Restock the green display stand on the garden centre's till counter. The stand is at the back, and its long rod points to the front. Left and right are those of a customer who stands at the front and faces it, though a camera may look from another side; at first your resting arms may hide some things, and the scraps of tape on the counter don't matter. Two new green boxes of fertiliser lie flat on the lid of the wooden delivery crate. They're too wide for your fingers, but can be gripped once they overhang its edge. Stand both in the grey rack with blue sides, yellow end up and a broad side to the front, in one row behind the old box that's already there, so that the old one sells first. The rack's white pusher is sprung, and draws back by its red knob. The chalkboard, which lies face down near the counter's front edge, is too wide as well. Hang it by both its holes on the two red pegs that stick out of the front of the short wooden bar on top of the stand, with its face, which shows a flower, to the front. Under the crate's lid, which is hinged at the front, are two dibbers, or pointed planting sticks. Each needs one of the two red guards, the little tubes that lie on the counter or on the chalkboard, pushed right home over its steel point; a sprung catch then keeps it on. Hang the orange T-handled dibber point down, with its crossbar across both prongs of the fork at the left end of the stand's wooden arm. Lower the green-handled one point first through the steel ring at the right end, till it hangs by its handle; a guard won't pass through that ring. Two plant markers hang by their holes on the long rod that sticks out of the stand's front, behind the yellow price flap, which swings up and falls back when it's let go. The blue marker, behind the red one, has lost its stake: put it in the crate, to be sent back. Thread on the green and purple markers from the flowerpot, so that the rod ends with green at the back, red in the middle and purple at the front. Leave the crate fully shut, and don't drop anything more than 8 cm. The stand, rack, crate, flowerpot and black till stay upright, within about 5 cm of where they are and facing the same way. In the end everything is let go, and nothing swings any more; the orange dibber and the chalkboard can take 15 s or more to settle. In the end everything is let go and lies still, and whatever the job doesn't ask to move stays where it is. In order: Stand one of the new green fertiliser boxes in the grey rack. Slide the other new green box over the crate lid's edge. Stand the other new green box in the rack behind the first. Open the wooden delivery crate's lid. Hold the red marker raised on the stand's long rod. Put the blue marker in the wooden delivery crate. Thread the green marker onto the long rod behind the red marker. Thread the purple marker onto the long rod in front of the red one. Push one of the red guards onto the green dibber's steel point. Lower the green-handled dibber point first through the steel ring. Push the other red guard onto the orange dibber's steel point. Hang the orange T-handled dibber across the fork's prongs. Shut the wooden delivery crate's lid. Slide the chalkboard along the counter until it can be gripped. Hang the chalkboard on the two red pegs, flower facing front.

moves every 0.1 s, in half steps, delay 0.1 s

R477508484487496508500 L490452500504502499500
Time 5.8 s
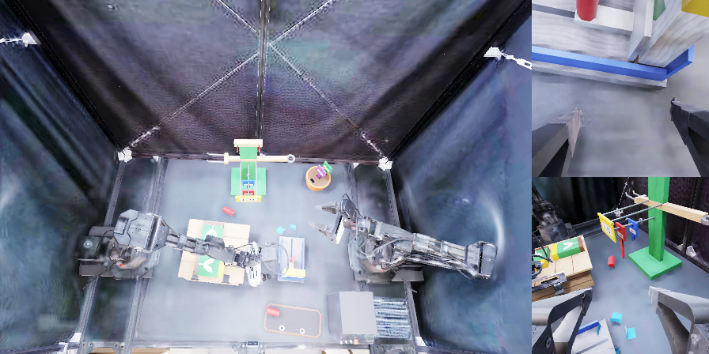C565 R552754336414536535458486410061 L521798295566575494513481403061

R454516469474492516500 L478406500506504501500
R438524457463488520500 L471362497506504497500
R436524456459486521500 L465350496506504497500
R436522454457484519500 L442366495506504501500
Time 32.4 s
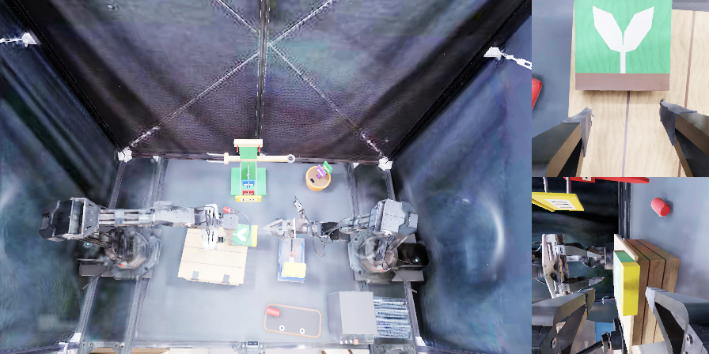C565 R512777328402518504482402500055 L477771323552585507510502400045

L502472500505486444500
L505490493504500475500
L505504495
L503504495
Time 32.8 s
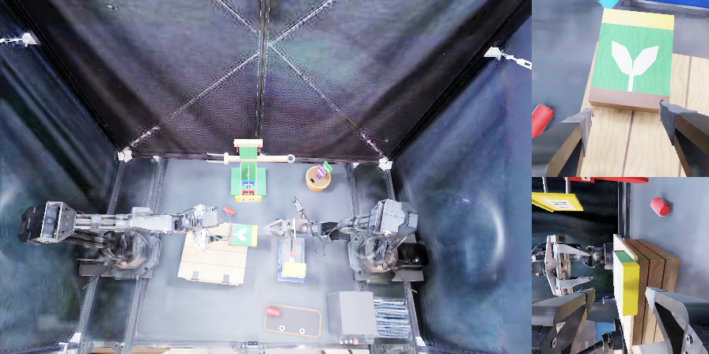C565 R512777328402518504482402500055 L477767324571570512517500401045

L503504495
L503504495
L504504497
L504504497
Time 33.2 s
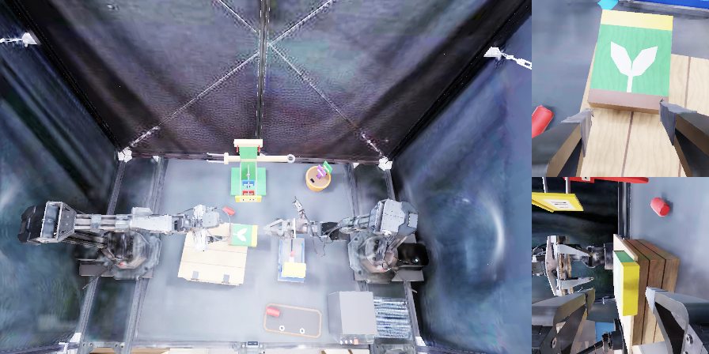C565 R512777328402518504482402500055 L477767323571569512516501401045

L502504500
hold
hold
hold
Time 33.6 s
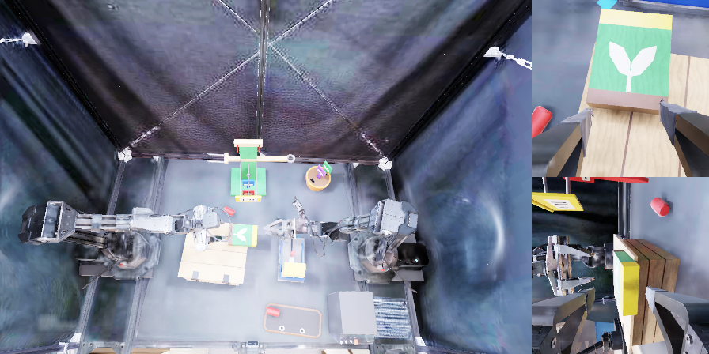C565 R512777328402518504482402500055 L477768323571570512516501401045

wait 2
R478506487500498500500
R457514473500496500500
R445516464502494500492
R445512464502494500492
R451508474502496500491
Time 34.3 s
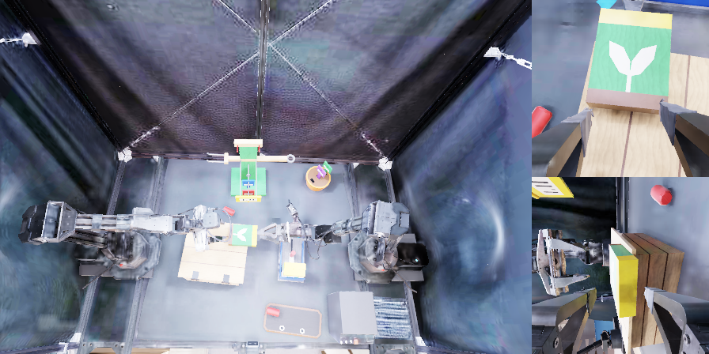C565 R504780323402518502482402501049 L477768323571570512516501401045

R456506477502498500495
R469492485504500501493
R481480493504500501495
R489472498502500502492
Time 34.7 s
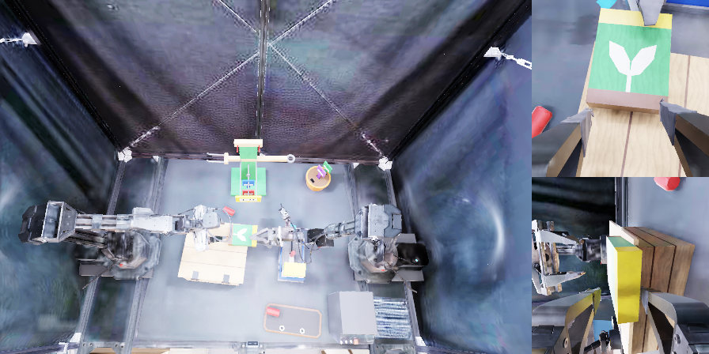C565 R499781320402520501480402501040 L477768323571570512516501401045

R492464499502500502494
R492466499503500504483
R491474497501498506486
R491480497501498506480
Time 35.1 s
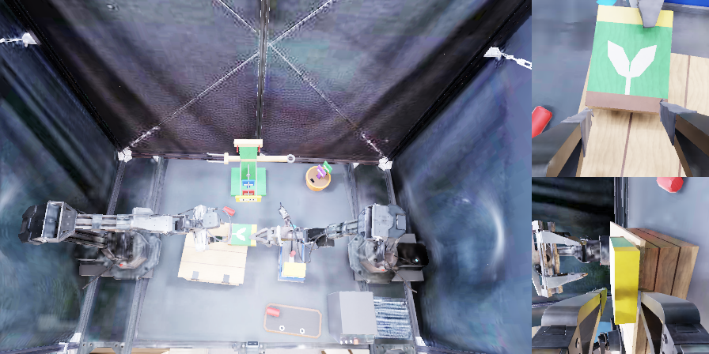C565 R498779320402521502479402500023 L477768323571570512516501401045

R493484497501498504486
R506460499503500504478
R518432499505500503478
R534418498529498489478
